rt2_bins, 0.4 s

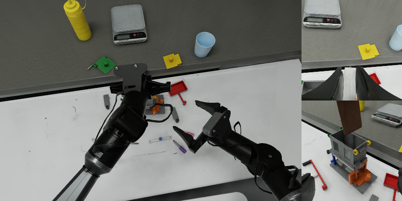R 325 -137 230, 71 60 -38, 64 -77 0, 98. L 446 -21 295, 80 -25 -55, -19 -97 17, 13. Camera 161 1 794, 38 -5 -92, -14 -99 0

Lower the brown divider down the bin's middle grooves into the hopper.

0 128 128 128 127 128 128 1 138 136 114 144 135 138 255
